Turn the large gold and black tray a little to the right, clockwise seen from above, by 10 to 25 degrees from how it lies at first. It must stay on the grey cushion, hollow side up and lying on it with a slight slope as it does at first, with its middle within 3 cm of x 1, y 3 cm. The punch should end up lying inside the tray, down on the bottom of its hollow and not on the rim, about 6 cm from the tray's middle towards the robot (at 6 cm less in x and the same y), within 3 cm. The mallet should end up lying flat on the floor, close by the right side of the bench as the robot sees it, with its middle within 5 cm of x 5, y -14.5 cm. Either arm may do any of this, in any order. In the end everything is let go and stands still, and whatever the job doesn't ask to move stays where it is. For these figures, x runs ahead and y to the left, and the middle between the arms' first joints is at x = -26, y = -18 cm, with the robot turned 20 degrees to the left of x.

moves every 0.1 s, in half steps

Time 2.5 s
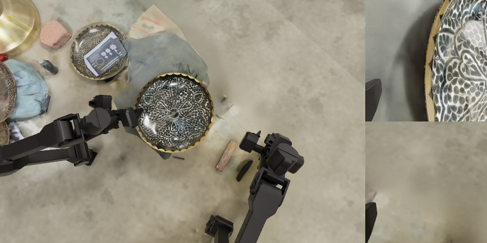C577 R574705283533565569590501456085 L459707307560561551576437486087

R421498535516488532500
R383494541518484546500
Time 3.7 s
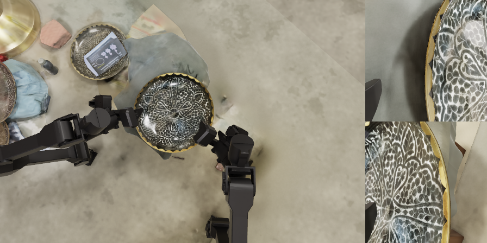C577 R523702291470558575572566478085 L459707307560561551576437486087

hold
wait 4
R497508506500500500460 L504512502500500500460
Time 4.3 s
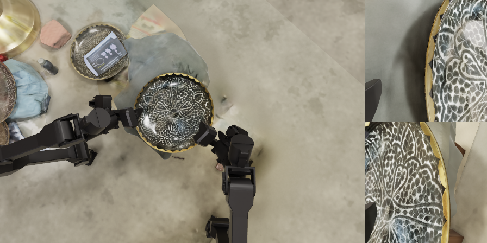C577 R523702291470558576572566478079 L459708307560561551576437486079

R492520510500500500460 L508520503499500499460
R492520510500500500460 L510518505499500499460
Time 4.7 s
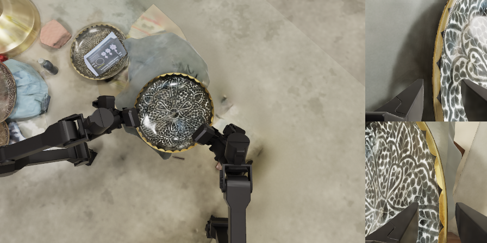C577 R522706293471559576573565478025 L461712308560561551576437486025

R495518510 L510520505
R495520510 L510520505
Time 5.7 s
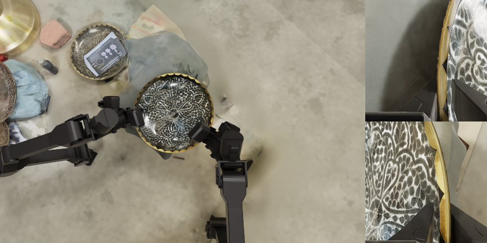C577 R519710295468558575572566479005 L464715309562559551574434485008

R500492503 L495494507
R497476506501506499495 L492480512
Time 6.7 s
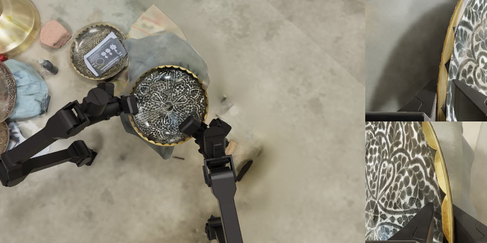C577 R513708298479559577569565469005 L459712319563561548575435485008

R481498509501510499495 L486496532501500501493
R481496509500508500495 L486494532
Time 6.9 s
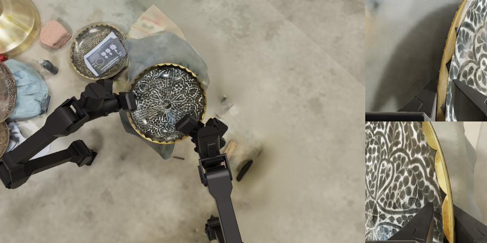C577 R511708299481559578569565467005 L458711321563562548575436485008

R481496509500508500495 L484494530
R481500509500508500495 L486496529
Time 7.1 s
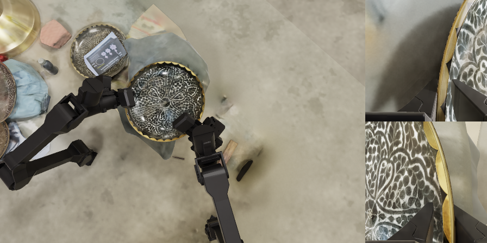C577 R509708300483560578568565465006 L457711323563562547575436485008

R481500509503510500495 L486496529
R480500510503510500494 L487496531503500500493
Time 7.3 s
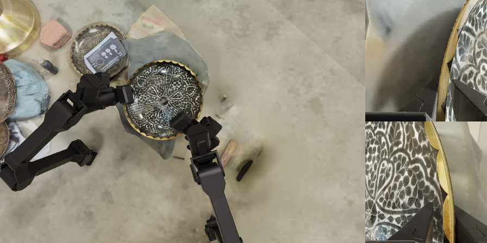C577 R507709301487560579567564463006 L455711327563562547575436485007

R478502509500508500494 L486498532
R480500510500508500494 L487496531500502500494
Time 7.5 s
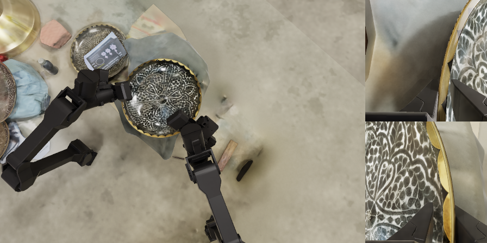C577 R505709302490560580566564460006 L454711330563562547575436484006

R477500510503508500494 L487496531
R484500506 L490496522
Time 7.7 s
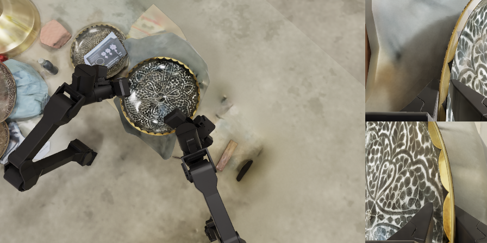C577 R503709303492559580565564459006 L453710332564561546574435483006

R488508505500504500494 L492504518
R487514506500506500494 L492512518
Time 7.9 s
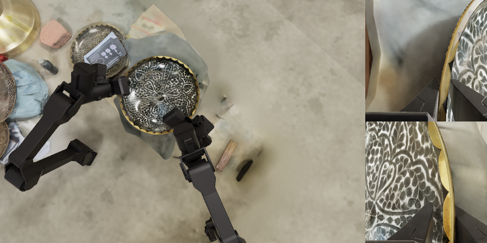C577 R503710304494558581564565458006 L452710333564561547574435483006

R488514505 L494514514
R493518501 L497516508
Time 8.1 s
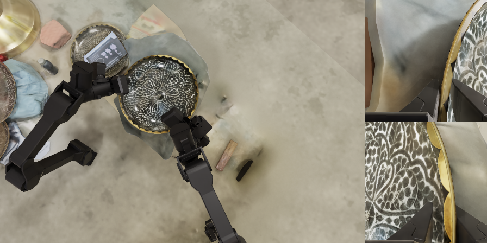C577 R502711304495558582563565457006 L452711335565560548573435482006

R496514498497498500514 L498514504500498503514
R497508500497498500514 L497514503500498503514
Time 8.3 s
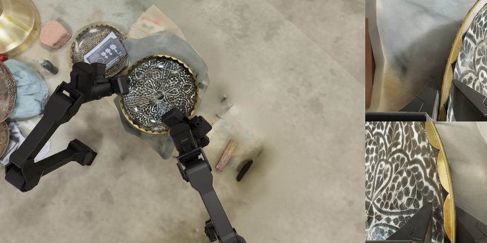C577 R502712304495558581563565457015 L452712335564560548574435482015

R497506500497498500513 L497512503497498503513
L499504501
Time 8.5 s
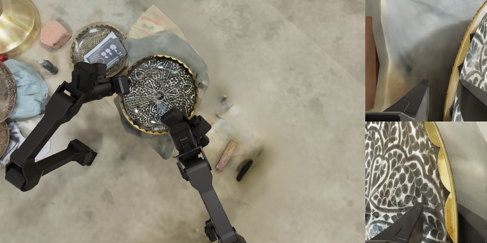C577 R502713304495559580564564457019 L452712335564560548574435482019

hold
L497502503
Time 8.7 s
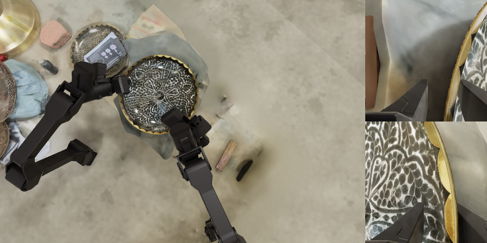C577 R502713304495559580564564457018 L452713335564561548574436483021

L500502500
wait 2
R514476482498490507509 L477478507503492506507
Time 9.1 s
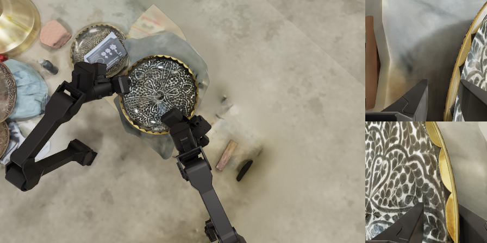C577 R502712304494559580564564457021 L451712335563561548575436483022

R526452466495482513509 L455454514508482512507
R539440451495478515538 L435442518511478515530
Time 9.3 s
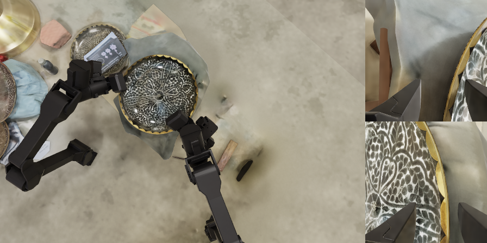C577 R504708301487560579563567460029 L448709336558563551578439486030

R542448445494478514533 L428442519511478515524
R545452443492478515521 L427446518509480513514
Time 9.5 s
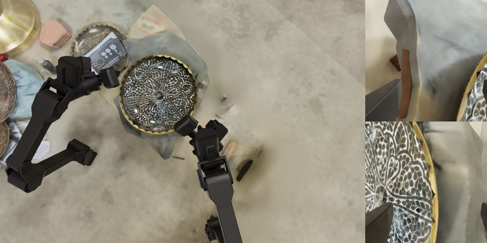C577 R510701294476561576562569463062 L438702339548564560583445492055

R545450440492478515500 L428446517508482512500
R527470464497486508500 L456468511505488506500
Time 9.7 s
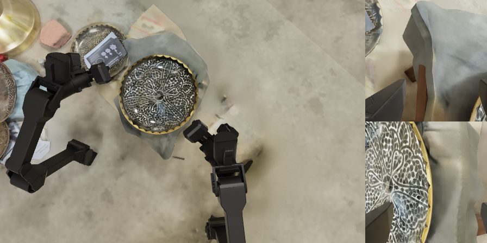C577 R514696289468561572561572466062 L431698341542564564586449496052

R508490488500494503500 L487488504
hold
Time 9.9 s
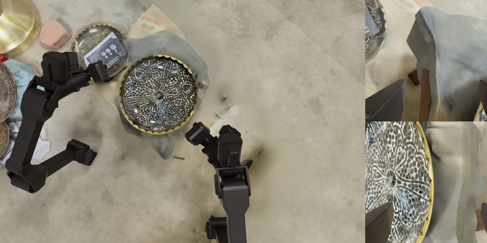C577 R514696288467561572561572468062 L431697341541564565586449496052

L501496499
L500496500
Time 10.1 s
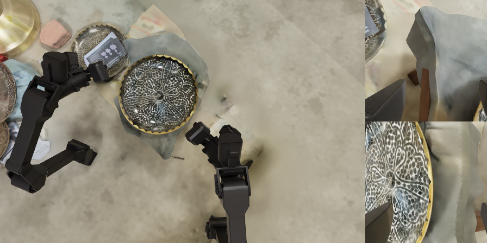C577 R515696288467561572561572467062 L431697341541564565586449496052

hold
L500494500
hold
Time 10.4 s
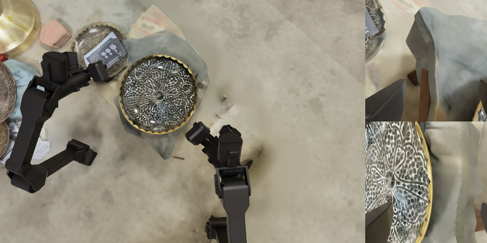C577 R515696288467561572561572467062 L431697341541564565586449496052

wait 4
R503506500499502499500
R510528499496504493500
R518560499492506485500
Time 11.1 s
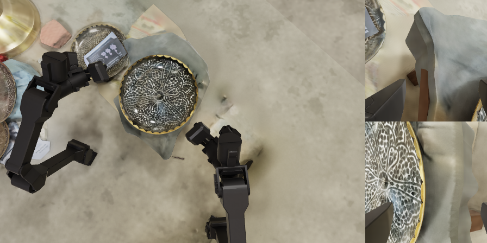C577 R516700288470563571562570465062 L431697341541564565586449496052

R530588497490506477500
R537610490486506470500
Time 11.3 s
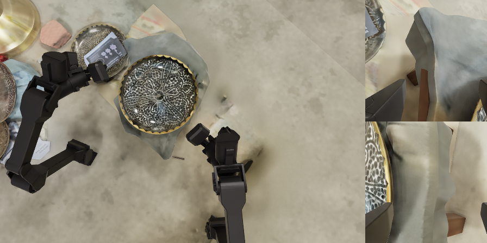C577 R519709288476569569567563461062 L431697341541564565586449496052

R545626481483506467500
R551636470480508464500
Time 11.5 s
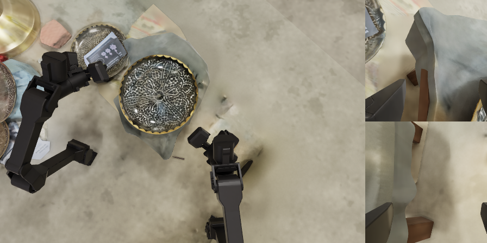C577 R523722285486575564573551455062 L431697341541564565586449496052

R553642457478506461500
R556638446476504459500
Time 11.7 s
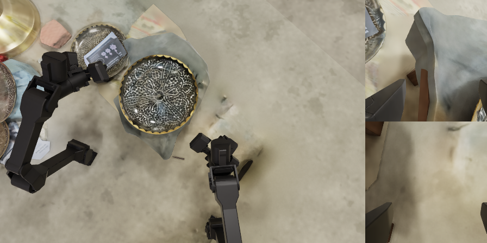C577 R528736280498581558579537451062 L431697341541564565586449496052

R555632436476502459500
R551618432476500462500
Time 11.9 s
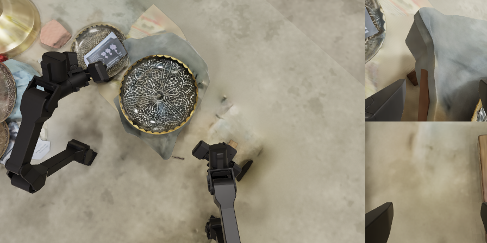C577 R533746275507584553582526448062 L431697341541564565586449496052

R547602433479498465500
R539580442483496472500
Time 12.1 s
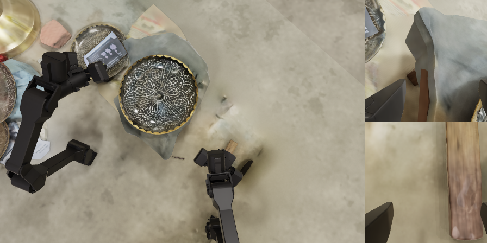C577 R538759267519587545585509448062 L431697341541564565586449496052

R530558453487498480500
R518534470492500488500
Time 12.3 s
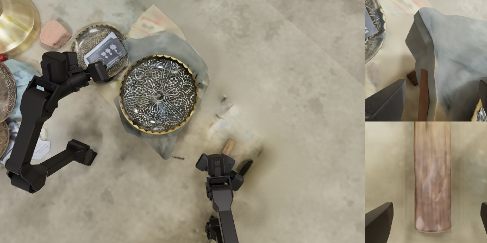C577 R541764263524588542586501448062 L431697341541564565586449496052

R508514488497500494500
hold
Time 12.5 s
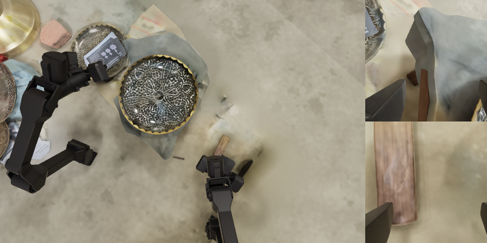C577 R542765262525587541586500448062 L431697341541564565586449496052

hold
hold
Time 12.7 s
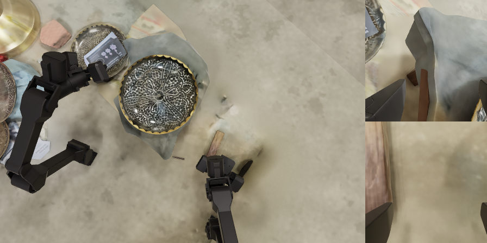C577 R542765262525587542586500448062 L431697341541564565586449496052

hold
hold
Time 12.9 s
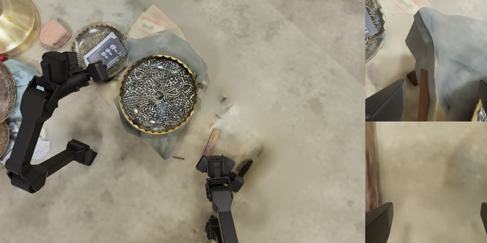C577 R542765262525587542586500448062 L431697341541564565586449496052

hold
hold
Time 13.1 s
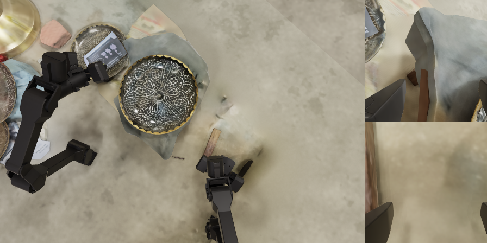C577 R542765262525587542586500448062 L431697341541564565586449496052

R488496519500494500500
R453494562500484500500
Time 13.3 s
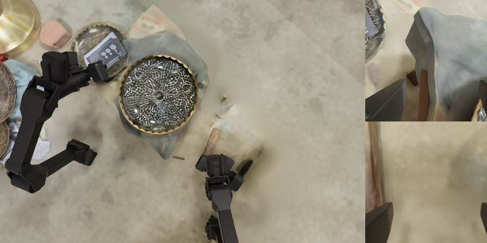C577 R539765265524588542587500451062 L431697341541564565586449496052

R422496596500476500500
R425502582500480500500
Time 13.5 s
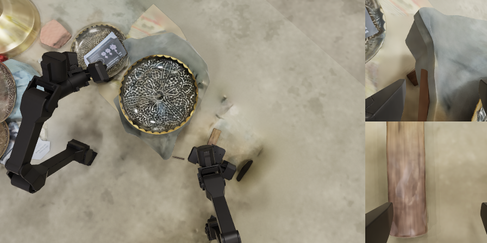C577 R531764274520587544591500459062 L431697341541564565586449496052

R463504539500490500500
R492502510
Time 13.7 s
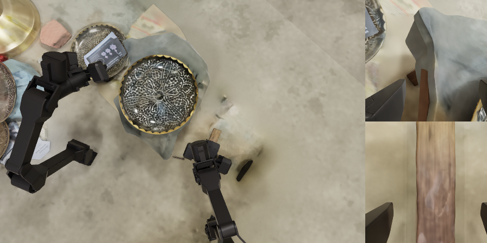C577 R529765277519587545592500461062 L431697341541564565586449496052

hold
hold
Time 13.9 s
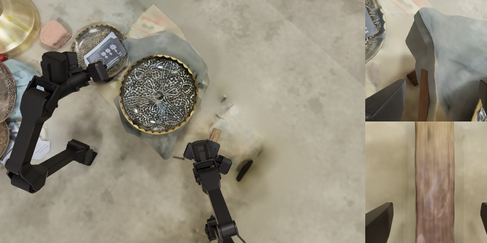C577 R529765277519587544592500461062 L431697341541564565586449496052

hold
R503510506
R504522510
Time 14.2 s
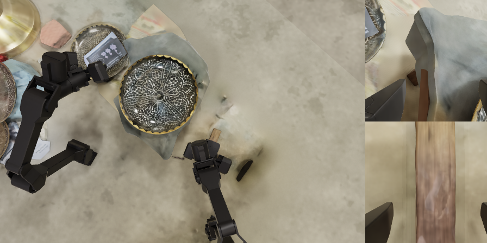C577 R529766278519587545592500461062 L431697341541564565586449496052

R506526513
R505526514
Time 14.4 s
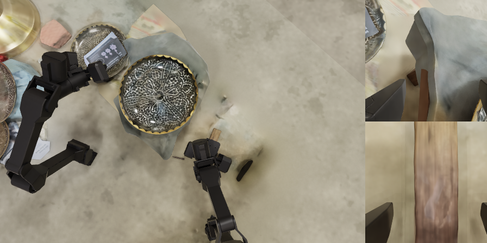C577 R530769279519587545592500461062 L431697341541564565586449496052

R506524516
R505522512
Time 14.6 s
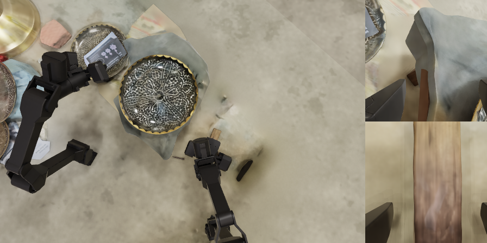C577 R530771280519587545592500461062 L431697341541564565586449496052

R504520510
R504518510
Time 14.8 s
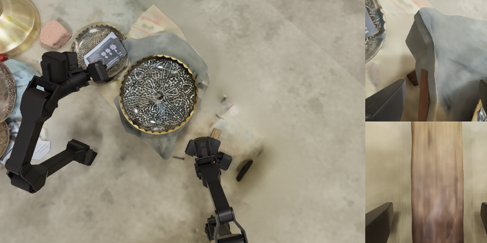C577 R531773281519587544592500461062 L431697341541564565586449496052

R504512507
R500506503500500500460
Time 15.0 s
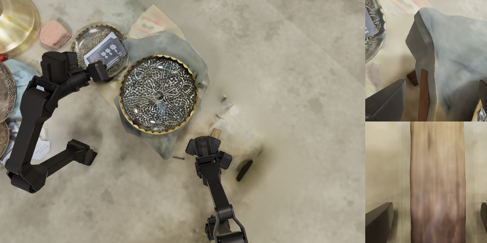C577 R531774282519587545592500461055 L431697341541564565586449496052

R500502500500502500460
R500500500500500500460
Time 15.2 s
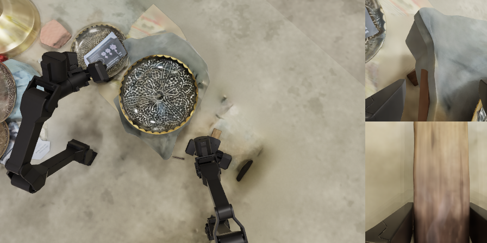C577 R531774282519587544592500461032 L431697341541564565586449496052

R500500500500500500468
R501502499500500500468
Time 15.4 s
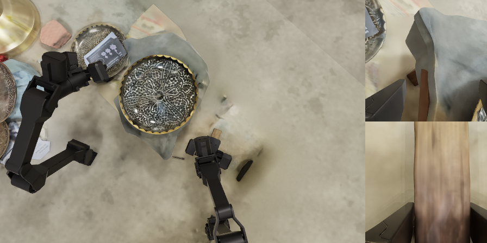C577 R531774282519587544592500461032 L431697341541564565586449496052

R500500500500500500468
R487470509
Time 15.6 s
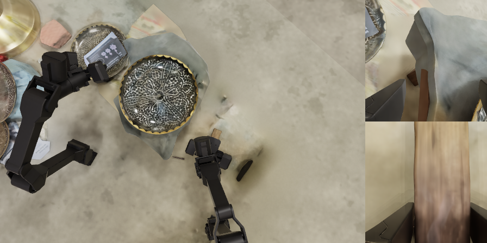C577 R530774282519587544592499461032 L431697341541564565586449496052

R475438520
R481452518
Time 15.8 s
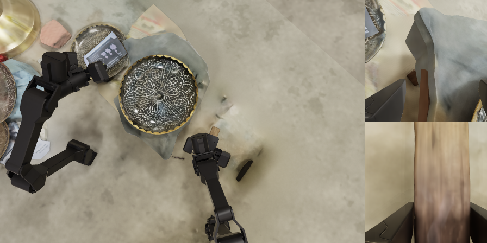C577 R528768284519588544592499461032 L431697341541564565586449496052

R493482507
hold
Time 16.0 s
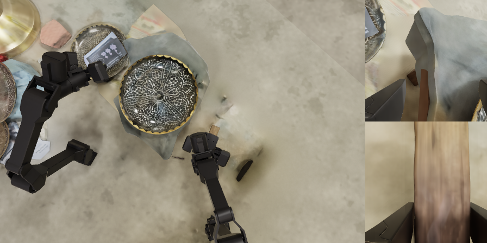C577 R528767284519588544592499461032 L431697341541564565586449496052

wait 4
R496502504500494500490
R485508513499480501490
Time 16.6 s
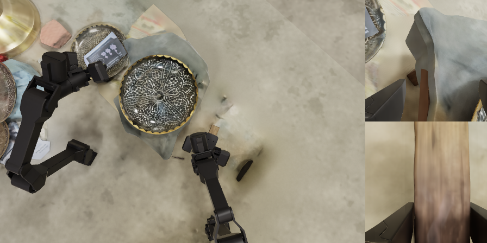C577 R527767284519588544592499461032 L431697341541564565586449496052

R469516520499462501490
R463518525500452500490
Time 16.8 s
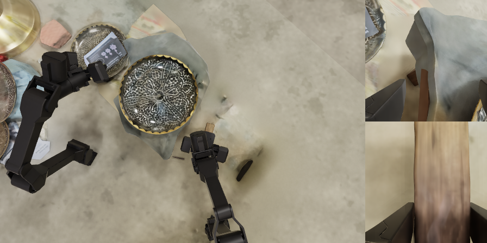C577 R524769287511588546597500477032 L431697341541564565586449496052

R464516522501454499490
R475510514501468499490
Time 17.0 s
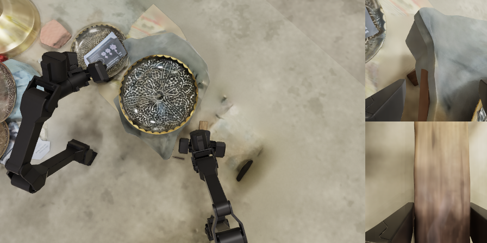C577 R521771289504588548600500492032 L431697341541564565586449496052

R490504507500486500490
hold
